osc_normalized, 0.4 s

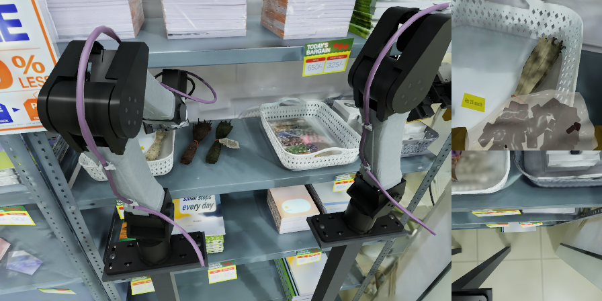R 106 -405 227, 47 -1 -88, -3 -100 -1, 93. L 360 210 134, 82 24 -51, 27 -96 -1, 69. Camera -348 139 521, 80 -13 -59, -16 -99 0

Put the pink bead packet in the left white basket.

[0.000, 0.000, 0.000, 0.000, 0.000, 0.000, -1.00, 0.020, 0.290, -0.049, -0.021, 0.047, 0.071, -0.38]
